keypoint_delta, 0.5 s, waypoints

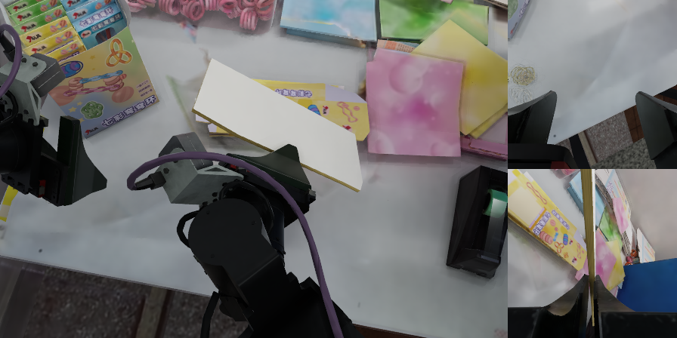R 35 482 221, 4 26 97, 54 -82 20, 6. L -236 555 235, 52 74 44, 83 -29 -48, 87. Camera 697, 0 92 39, 100 0 0

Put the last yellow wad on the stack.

R491512505485478506497524495 L500500500500500500500500500
